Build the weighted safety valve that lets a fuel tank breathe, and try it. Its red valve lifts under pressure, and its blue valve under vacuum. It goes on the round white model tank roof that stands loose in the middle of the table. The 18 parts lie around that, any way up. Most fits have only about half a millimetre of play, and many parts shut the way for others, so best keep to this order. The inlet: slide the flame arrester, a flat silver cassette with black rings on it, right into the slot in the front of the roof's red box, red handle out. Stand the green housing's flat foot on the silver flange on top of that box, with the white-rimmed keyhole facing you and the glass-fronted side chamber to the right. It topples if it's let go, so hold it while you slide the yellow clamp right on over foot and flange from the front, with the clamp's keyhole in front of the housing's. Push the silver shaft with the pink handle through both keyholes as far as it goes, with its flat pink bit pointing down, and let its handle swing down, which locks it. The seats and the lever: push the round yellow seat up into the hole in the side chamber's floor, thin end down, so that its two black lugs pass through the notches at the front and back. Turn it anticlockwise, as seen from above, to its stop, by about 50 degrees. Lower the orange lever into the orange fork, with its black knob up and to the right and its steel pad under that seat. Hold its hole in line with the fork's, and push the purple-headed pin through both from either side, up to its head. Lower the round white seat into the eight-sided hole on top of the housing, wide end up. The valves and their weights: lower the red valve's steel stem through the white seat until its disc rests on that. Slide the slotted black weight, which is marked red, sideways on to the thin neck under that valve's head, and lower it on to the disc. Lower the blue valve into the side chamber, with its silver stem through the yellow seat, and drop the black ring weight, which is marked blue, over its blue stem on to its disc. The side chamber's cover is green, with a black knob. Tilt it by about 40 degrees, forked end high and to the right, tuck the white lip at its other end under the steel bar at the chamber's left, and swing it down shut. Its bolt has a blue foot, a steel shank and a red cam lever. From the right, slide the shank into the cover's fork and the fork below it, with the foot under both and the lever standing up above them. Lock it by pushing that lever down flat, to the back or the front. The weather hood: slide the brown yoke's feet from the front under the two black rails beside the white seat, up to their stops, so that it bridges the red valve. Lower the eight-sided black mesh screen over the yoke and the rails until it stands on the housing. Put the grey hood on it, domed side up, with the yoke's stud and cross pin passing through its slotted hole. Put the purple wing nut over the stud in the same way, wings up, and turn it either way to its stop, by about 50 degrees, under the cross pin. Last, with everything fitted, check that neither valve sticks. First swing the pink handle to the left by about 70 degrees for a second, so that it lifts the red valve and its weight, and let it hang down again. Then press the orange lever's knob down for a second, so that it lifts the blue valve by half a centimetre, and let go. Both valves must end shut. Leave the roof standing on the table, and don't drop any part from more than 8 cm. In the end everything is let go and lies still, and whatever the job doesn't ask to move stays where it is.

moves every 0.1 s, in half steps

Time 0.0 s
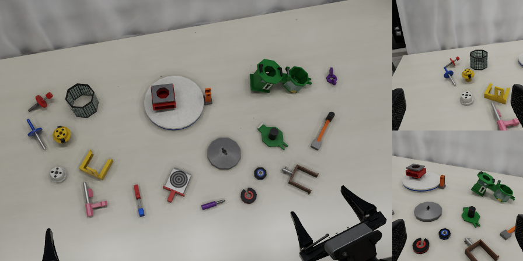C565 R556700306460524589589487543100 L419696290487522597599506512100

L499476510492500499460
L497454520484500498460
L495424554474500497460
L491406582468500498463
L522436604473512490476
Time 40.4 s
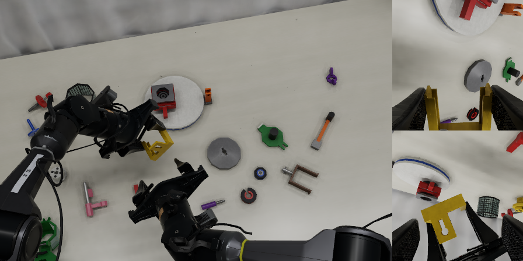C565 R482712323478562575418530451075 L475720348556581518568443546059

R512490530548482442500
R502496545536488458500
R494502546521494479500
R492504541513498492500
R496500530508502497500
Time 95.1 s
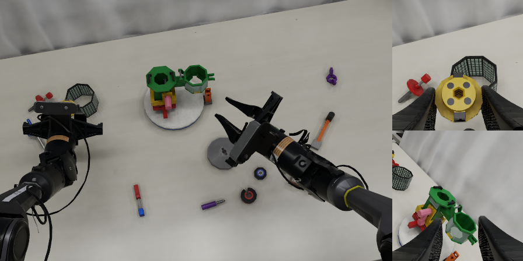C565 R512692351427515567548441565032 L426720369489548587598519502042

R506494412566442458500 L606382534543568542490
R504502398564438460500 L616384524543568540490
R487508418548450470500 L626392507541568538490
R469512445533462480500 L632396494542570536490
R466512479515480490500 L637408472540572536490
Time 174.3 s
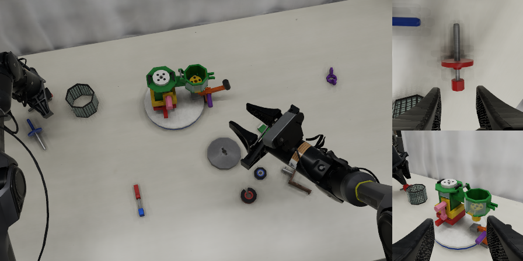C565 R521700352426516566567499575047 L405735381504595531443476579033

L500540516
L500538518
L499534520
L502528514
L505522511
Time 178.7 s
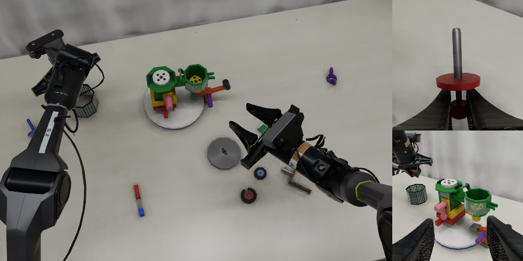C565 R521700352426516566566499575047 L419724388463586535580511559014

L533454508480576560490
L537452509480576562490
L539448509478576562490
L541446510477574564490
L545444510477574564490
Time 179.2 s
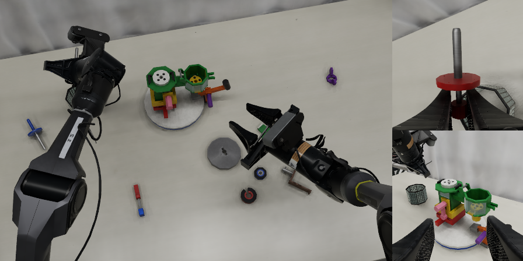C565 R521700352426516566566499575047 L428718389449575542584554506014

L547444510477572566490
L549444511477570566490
L551442511475568567490
L555440509475566569490
L557440508474564571490
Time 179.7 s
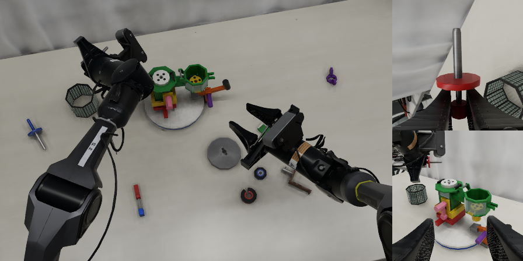C565 R521700352426516566566499575047 L439710390442560555543580458014

L560440504476562571490
L562440502476560573490
L564438503476560573490
L568438501476558575490
L573438500475556577490
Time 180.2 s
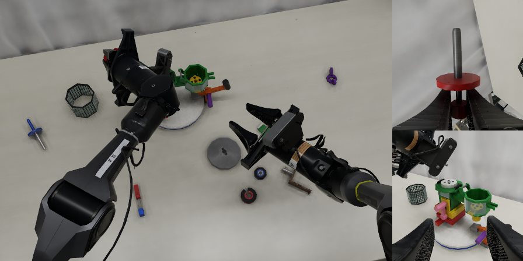C565 R521700352426516566566499575047 L452701390442542570478574437014

L575440496477554580490
L578444492479552582490
L580448489479550584490
L581452487478548586490
L579470484479544584490
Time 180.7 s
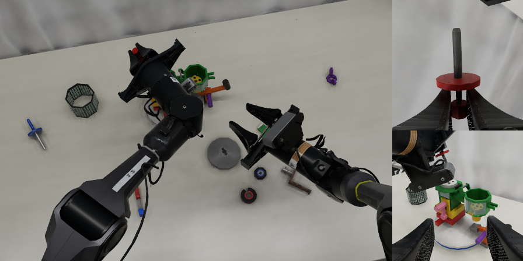C565 R521700352426516566566499575047 L469695387451524584423533445014

L575486484479540582490
L554500487486530561490
L535510493490520541490
L516512498495510522490
L506512501499504510490
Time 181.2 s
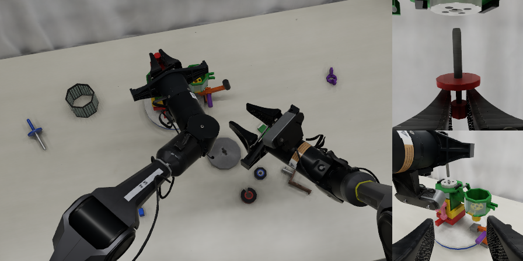C565 R521700352426516566566499575047 L478696384459517590409502458014

L502510502499502506490
L500508502
L498504502
L496502501
L496502501
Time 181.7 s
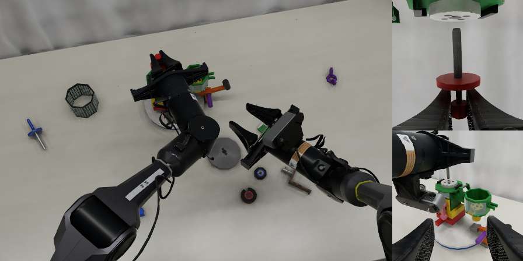C565 R521700352426516566566499575047 L478697384459516590409500459014

L496502501
L498500502
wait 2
L502496498
L505492495
L505488495
L501486494
L503484494502500500490
L505484495504500503490
L501488496
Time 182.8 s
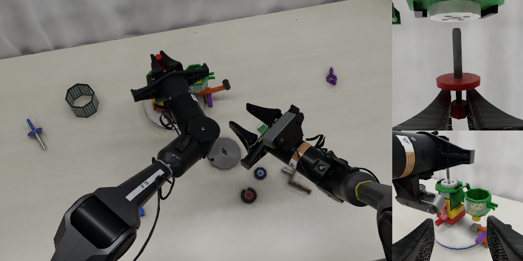C565 R521700352426516566566499575047 L479697384460516590409499459014

L494492499
L492498501
L494500503
L496498501
hold
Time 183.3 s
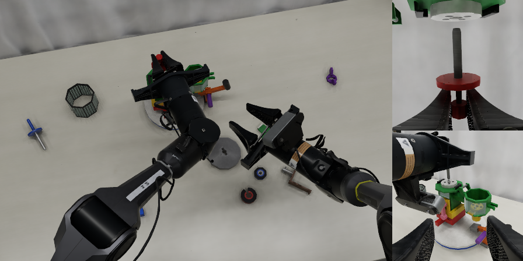C565 R521700352426516566566499575047 L479697384460515591408498460014

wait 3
L501500496
L505500495502500500490
L505504495
L501506496
L500508498
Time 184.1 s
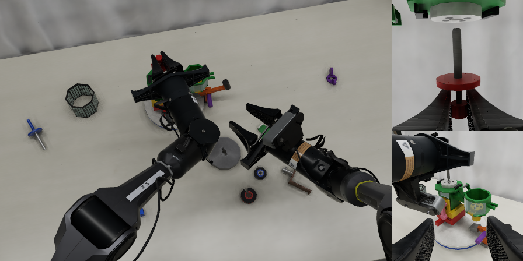C565 R521700352426516566566499575047 L479697384460514591408499460014

L500508498
L500504498
hold
hold
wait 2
L500502500
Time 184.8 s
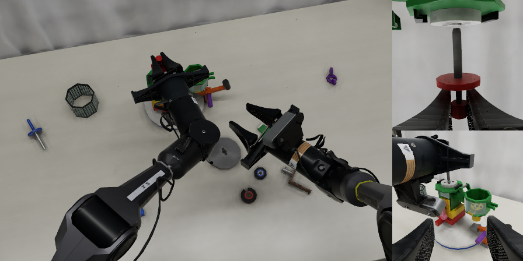C565 R521700352426516566566499575047 L479698384460514590409499459014

L500502502
L500506500
L500508500
L500506500
L500508500
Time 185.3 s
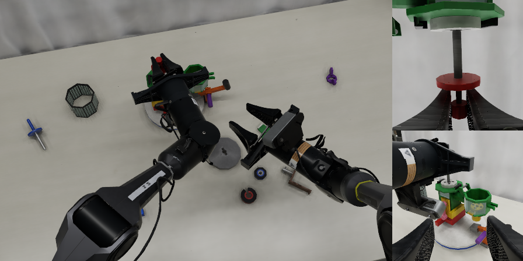C565 R521700352426516566566499575047 L479699384460514590409499459014

L500512500
L498516500
L498514500
L498516500
L498516500
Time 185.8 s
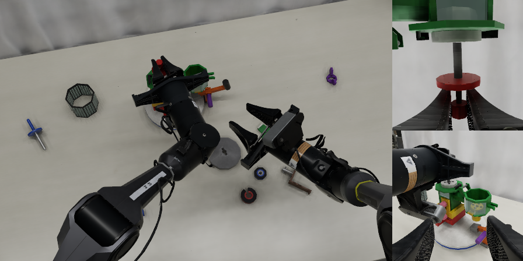C565 R521700352426516566566499575047 L479702384460514591408499460014

L498514500
L498516500
L498518500
L498514500
L498516500
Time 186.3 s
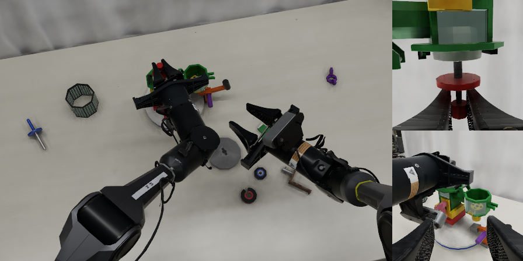C565 R521700352426516566566499575047 L479705384460514591408499460014

L498516500
L498516500
L500516500
L500518500
L500516500
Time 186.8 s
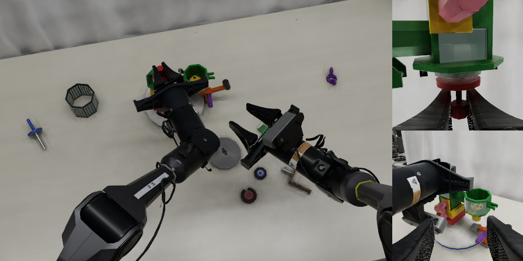C565 R521700352426516566566499575047 L479708384460514591409499460014

L500510500
hold
hold
hold
R500500500500500500507 L500502498500500500514
R500500500500500500507 L500502498500500502514
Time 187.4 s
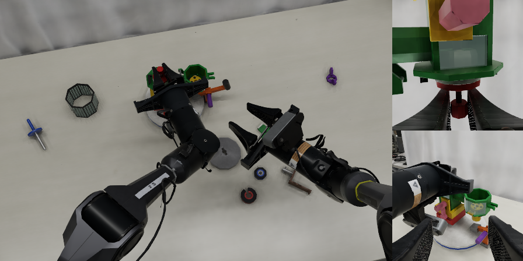C565 R521700352426516566566499575051 L478709384460514590409499459021

R500500500 L500502500500500502510
hold
hold
hold
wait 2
R495514477491494495500 L506494487500500498500
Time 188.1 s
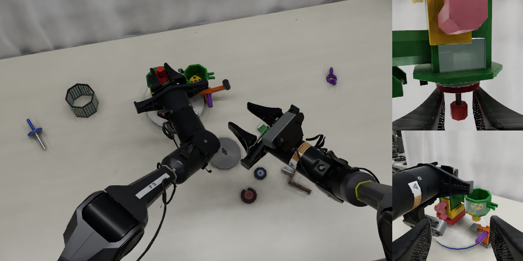C565 R521700352426516566566500575053 L479709384460514590409498459026

R488528454479488491500 L509490475499498494500
R489554420464482479500 L518484454499500492500
R493572398456480470500 L524476441499502490500
R513586387455484460500 L537468420495514477500
R532594383456490454500 L547464407490524466500
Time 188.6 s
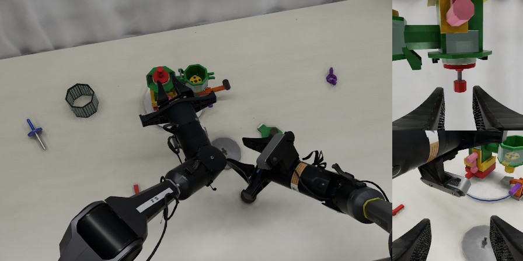C565 R520713334424544549558509581053 L484706373465517592407501464026

R559594393463498447500 L527482421482524437500
R578592403470506441500 L502504440475520416500
R580580432481510447500 L481528459471510403500
R572570457490512456500 L465538473467500399500
R544550486499508474500 L462538479467492399500
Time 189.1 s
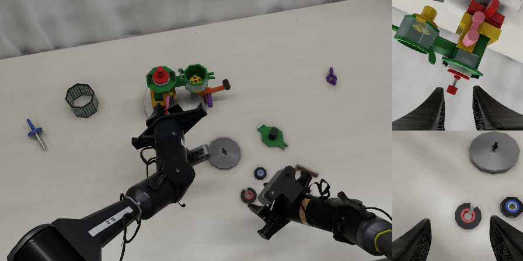C565 R533730317446574539561504579053 L483708361491545589417546468026

R518536500502506486500 L467532477467488397500
R505524509503504494500 L473522474467484397500
R505518509 L478512471465480396500
R505512507 L480500467465478396500
R504506503 L484490466465476396500
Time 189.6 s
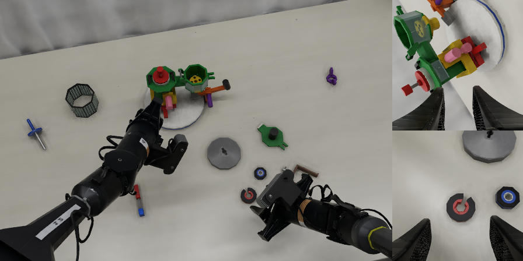C565 R534734318449576541563500578053 L476712356516562577465576445026

R502504500 L489480464465476396500
L491470464466476395500
L495460465466476395500
L496450467463476396500
L496442473463478396500
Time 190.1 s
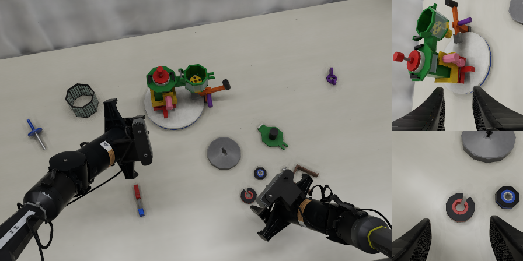C565 R534734318449576541563500578053 L472707350544560567527562427026

L493436479463480396500
L485444506465482398500
L477448533463480398500
L472472557469484417500
L470492573474486436500
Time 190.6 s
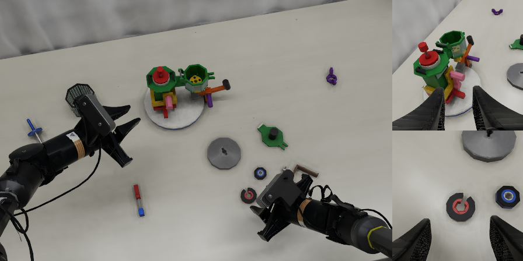C565 R534734318449576541563500578053 L466701354565543563563515424026

L478500562486492458500
L484498544492494471500
L493488525497496479500
L498482514500498484500
L501480508502498488500
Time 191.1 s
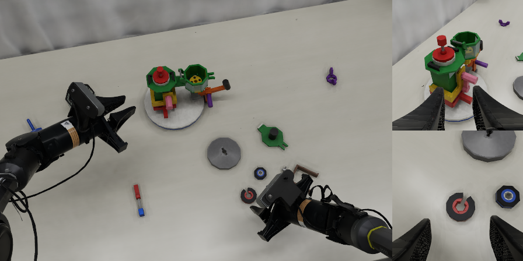C565 R534734318449576541563500578053 L464704361568539562567502426026

L499480508502498488500
L499480508502498488500
L499480506501498490500
L499484506501500492500
L499490504
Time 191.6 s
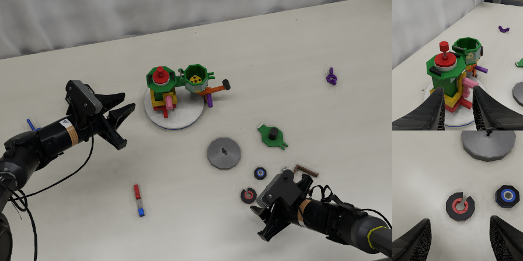C565 R534734318450576541563500578053 L464702362569536563567500426026

L500494502
hold
hold
hold
R490510511
R479520521504498501500
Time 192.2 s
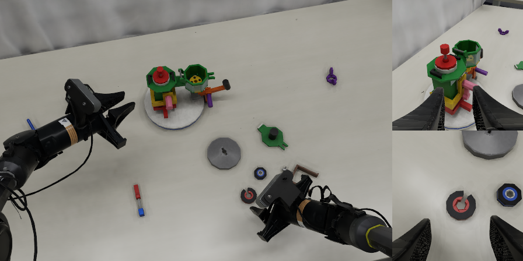C565 R534736318450577540563501578053 L463701362569535563567499426026

R474524529
R469518534507498505500
R467516534507500505500
R465516532507500505500
R472510527505500505500
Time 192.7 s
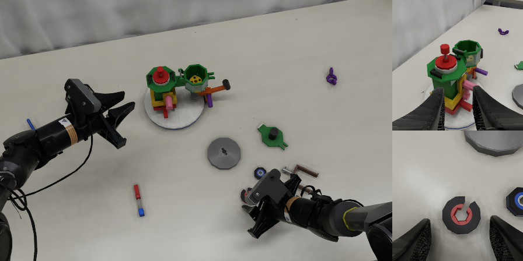C565 R530744321452578539563500578053 L463701362569535563567499426026

R479504521505500507500
R484496516505500507500
R486490512505498507500
R488488513505498505500
R488488513505498505500
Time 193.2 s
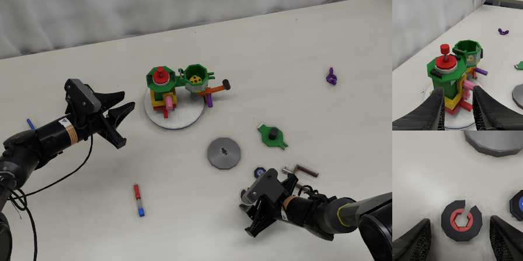C565 R529745322451578539563500578053 L463701362569535563567499426026

R488488513505500505500
R488488513505500505500
R490490511505498505500
R493492507
R497496504
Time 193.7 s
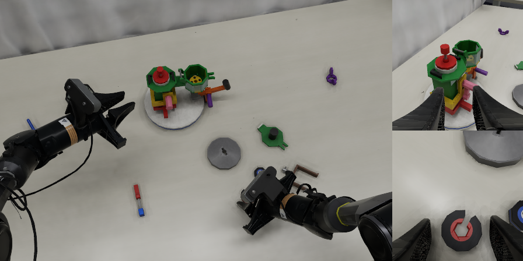C565 R528744323449576541563500578053 L463701362569535563567499426026

hold
hold
hold
R500500500500500500460
R500500500500500500460
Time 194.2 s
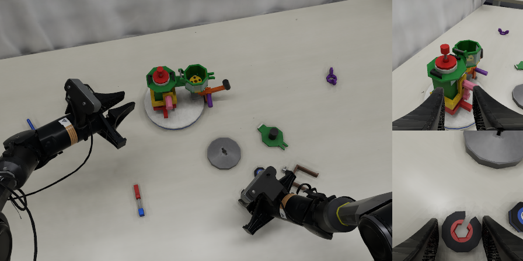C565 R528744323449576541562500578037 L463701362569535563567499426026

R500500500500500500462
R500500500500500500466
R500500500500500500466
R500500500500500500466
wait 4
R502490500
R502478500
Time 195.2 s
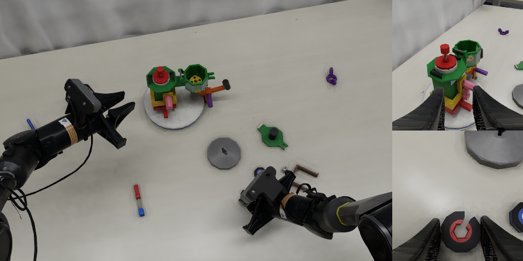C565 R528743323449576540562500579036 L463701362569535563567499426026

R500456502502500498490
R499438508
R488418543517504494490
R478408576527508492490
R472412605530514488490
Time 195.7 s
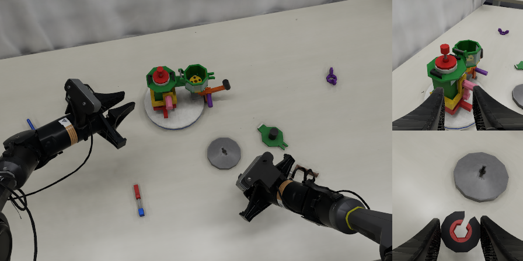C565 R525730331452573548562490578036 L463701362569535563567499426026

R470420621522518487490
R461428622512520487490
R454436617504520488490
R436440602493516493490
R419442590484510496490
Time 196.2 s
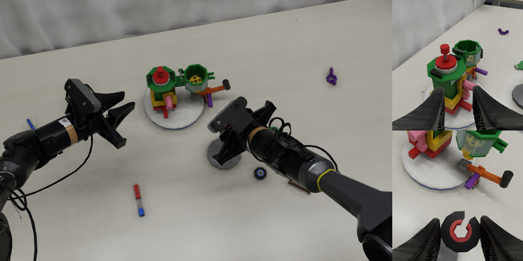C565 R514715358464571560570478568036 L463701362569535563567499426026

R393446560477498503490
R378448540473490508490
R372452525474480513490
R370456521474474517490
R400474525480478515490
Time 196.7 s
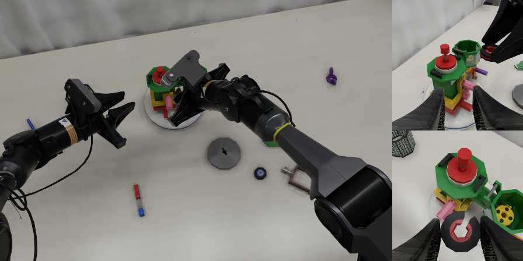C565 R489705370454576546565494576036 L463701362569535563567499426026

R430488529486484512490
R461500521493492507490
R480502515496496503490
R495498507
R500492502
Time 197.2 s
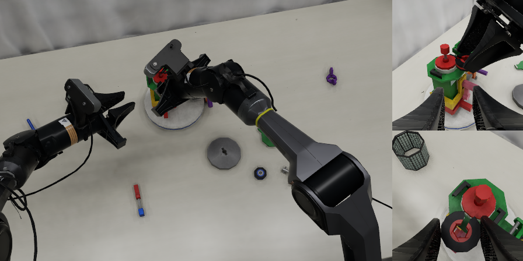C565 R481707374449576540560499580036 L463701362569535563567499426026

R500490498
R501488496
R501488496
R501490496
R500490498
R500490498
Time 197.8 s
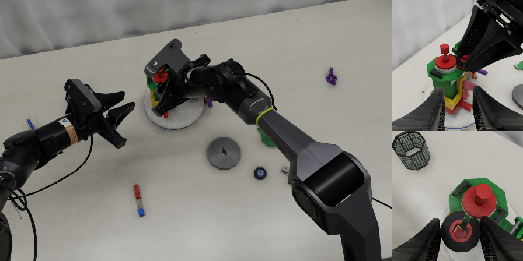C565 R481706374448576539560500580036 L463701362569535563567499426026

R500490500
R500492500
R500494500
R500494500
R500494500
R500496500
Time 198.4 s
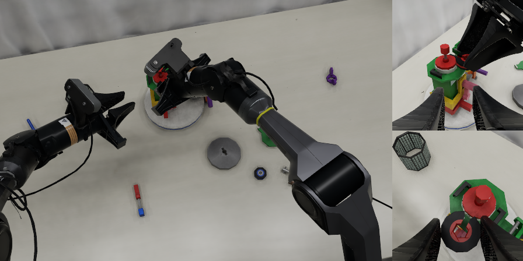C565 R481706374448576539560500580036 L463701362569535563567499426026

hold
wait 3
R504506501
R506510503498496500490
R505510507
R503508508500498498490
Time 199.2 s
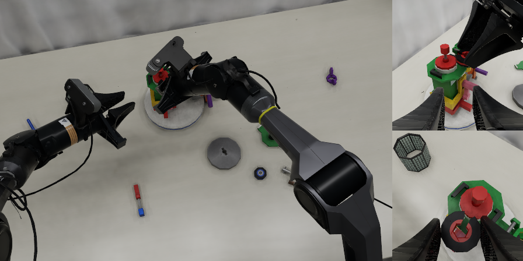C565 R482705374447575539560500580036 L463701362569535563567499426026

R499510510
R495514507
R495518507
R497520508
R497520510
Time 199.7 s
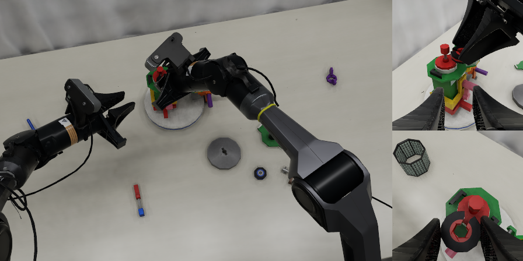C565 R480704376446575539559500581036 L463701362569535563567499426026

R499520510
R501520506
R501520504
R502520502
R502520502
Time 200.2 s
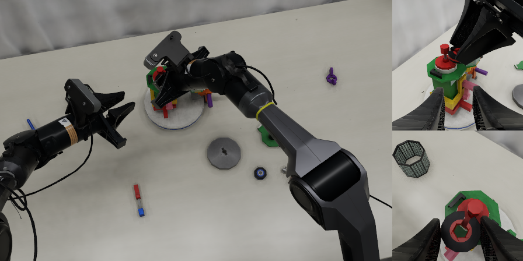C565 R480704377446575539559500581036 L463701362569535563567499426026

R502520502
R502516502
R502510500
hold
hold
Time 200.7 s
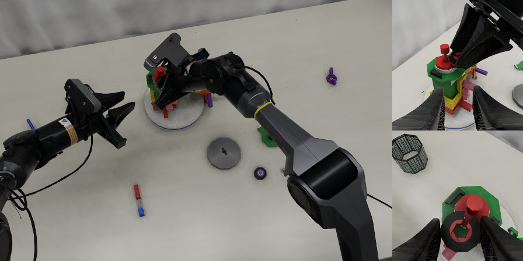C565 R480706377448576538559500581036 L463701362569535563567499426026

hold
R498500502
R496500503500498502490
R495500505
R497500506
R497500506
R499498504500500500490
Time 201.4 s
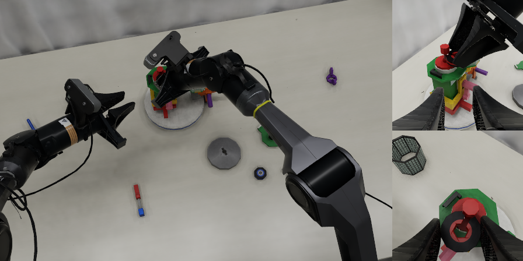C565 R480706378448576539559500581036 L463701362569535563567499426026

R500496502
R498496502
R497498508
R494500511
R497500510
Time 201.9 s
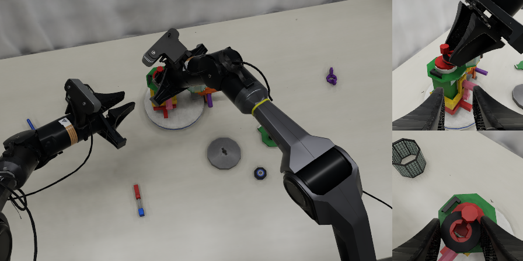C565 R479706380447576539559500581036 L463701362569535563567499426026

R497500510
R496500514
R497500510
R496500512
R496500512
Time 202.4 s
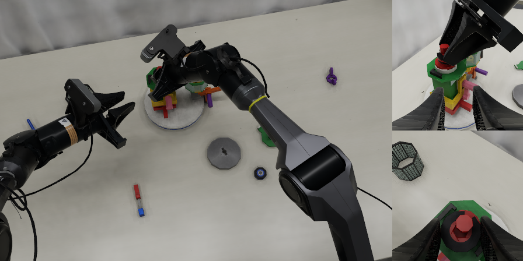C565 R478706382447576539559500581036 L463701362569535563567499426026

R497500510
R499500506
hold
R500506502
R500510500
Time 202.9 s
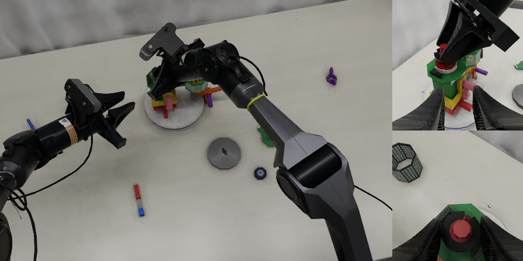C565 R478706383448576538559500581036 L463701362569535563567499426026

R500508500
R500508502
R500506502
R500506502
R500504502
R500504502
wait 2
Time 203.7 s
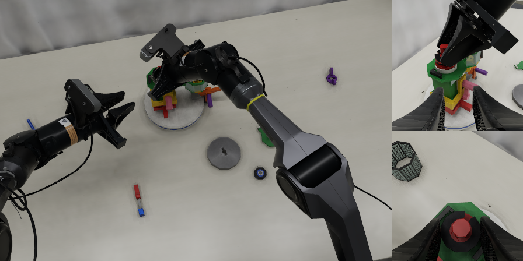C565 R478707383448576538559500581036 L463701362569535563567499426026

hold
hold
hold
R500500500502500502515
R500500500500500502515
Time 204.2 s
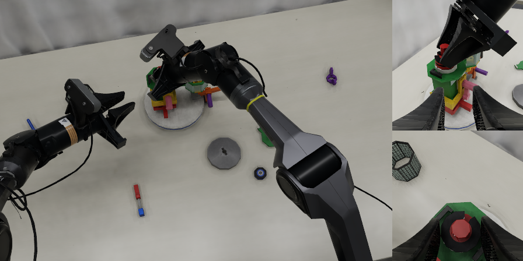C565 R478708383448576539559500580042 L463701362569535563567499426026

R500498500500498500512
R500494498
R498494498
R499498496
R499498496
